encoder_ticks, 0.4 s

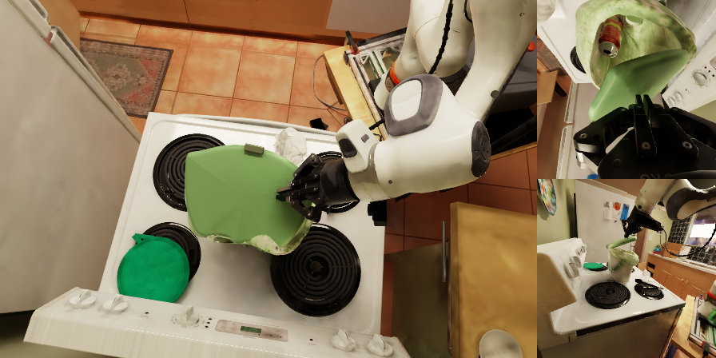R joints -14 -11 52 -114 -38 128 84, 540 320 317, 66 -22 -72, 40 91 9, 8. Camera 624 474 961, -9 -29 -95, -95 31 0
1893,1921,2639,745,1618,3501,3009,8

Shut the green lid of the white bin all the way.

1902,1859,2605,610,1618,3601,3029,9
